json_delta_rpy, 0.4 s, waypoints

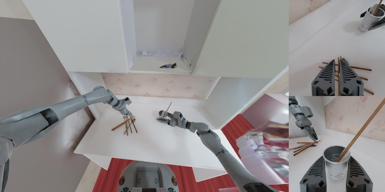R 546 -131 56, 63 68 -37, 73 -68 1, 101. L 558 160 58, 24 -35 -91, -82 -57 0, 18. Base. Camera 55 23 699, 78 1 -63, 0 -100 -1

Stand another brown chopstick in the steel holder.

{"right": {"position": {"x": 0.0, "y": 0.2, "z": 0.1}, "rotation": {"roll": 0.0, "pitch": 0.1, "yaw": 0.0}, "grip": 0.80}, "left": {"position": {"x": 8.8, "y": -8.9, "z": -27.4}, "rotation": {"roll": 0.0, "pitch": 0.0, "yaw": 0.1}}}
